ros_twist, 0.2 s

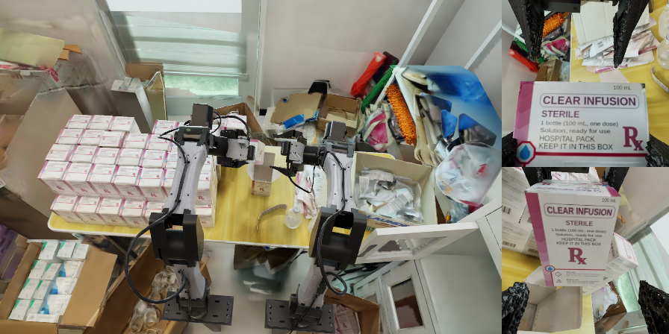R 427 -47 253, 27 91 -31, 82 -4 57, 93. L 414 38 264, 33 -74 -58, -84 4 -54, 65. Camera -107 10 970, 55 2 -84, 7 -100 2

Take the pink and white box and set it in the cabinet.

right_twist: {linear: {x: 0.002, y: 0.005, z: -0.004}, angular: {x: 0.00, y: 0.01, z: 0.01}}
right_gripper: {position: 0.094}
left_twist: {linear: {x: 0.000, y: 0.000, z: 0.000}, angular: {x: 0.00, y: 0.00, z: 0.00}}
left_gripper: {position: 0.063}
